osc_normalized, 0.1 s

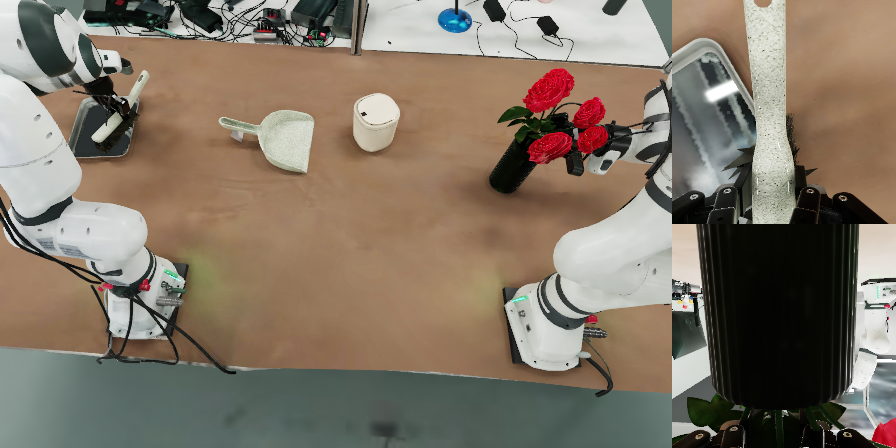R 427 -482 240, 9 100 1, -100 9 0, 37. L 511 739 103, 3 0 -100, -38 -93 -1, 35. Camera -289 14 1030, 45 2 -89, 7 -100 1

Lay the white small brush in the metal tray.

[0.002, -0.002, -0.001, 0.000, 0.000, 0.000, 1.00, 0.025, 0.053, 0.000, 0.003, 0.002, 0.055, 0.99]
